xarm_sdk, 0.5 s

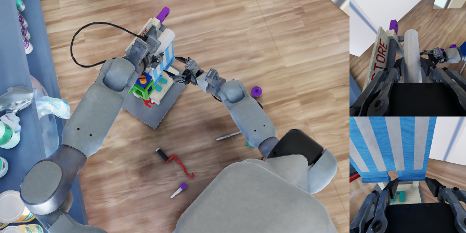R 533 -363 165, 94 16 -31, 17 -99 0, 70. L 538 -307 365, 21 -66 -72, -98 -17 -14, 43. Camera 116 44 1433, 19 -20 -96, -72 -69 0
right.set_servo_cartesian([533.0, -362.7, 165.4, 179.4, -72.0, 10.1])
right.set_gripper_position(586)
left.set_servo_cartesian([538.1, -306.5, 365.5, -169.3, -43.1, -87.6])
left.set_gripper_position(362)

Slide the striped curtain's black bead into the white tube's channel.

right.set_servo_cartesian([530.6, -349.1, 165.2, 179.3, -72.0, 10.4])
right.set_gripper_position(246)
left.set_servo_cartesian([538.0, -306.5, 365.5, -169.3, -43.1, -87.6])
left.set_gripper_position(0)
